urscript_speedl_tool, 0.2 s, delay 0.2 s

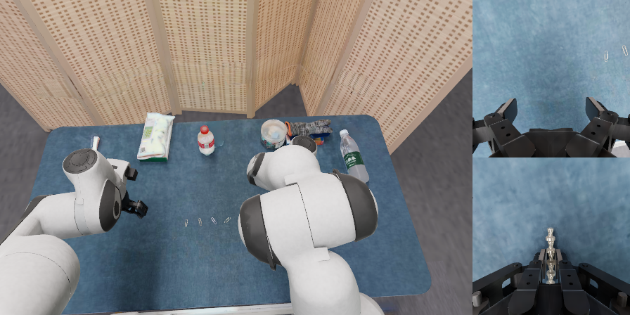R 200 1064 454, 0 100 0, 97 0 -25, 11. L -320 896 309, 0 100 0, 98 0 -17, 85. Camera 1084, 1 87 49, 100 -1 0

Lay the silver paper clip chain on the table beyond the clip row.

speedl(in_tool([-0.001, 0.000, 0.004, -0.01, -0.01, 0.02]), a=5) # right
rq_move(164) # right
speedl(in_tool([0.000, 0.000, 0.000, 0.00, 0.00, 0.00]), a=5) # left
rq_move(1) # left
